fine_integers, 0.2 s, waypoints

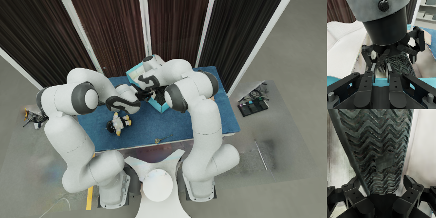R 543 -64 49, -22 -21 -95, -67 -67 30, 85. L 542 16 106, 53 -71 -46, -80 -60 0, 20. Camera -137 -40 1133, 47 -3 -88, -7 -100 -1
54341,-6355,4904,26333,-10933,-1712,8496,54215,1591,10640,20992,-10572,12740,2021

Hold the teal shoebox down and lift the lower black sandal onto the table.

53865,-7233,5380,25052,-9761,-2306,7259,54024,1774,10151,21049,-10617,12663,2034
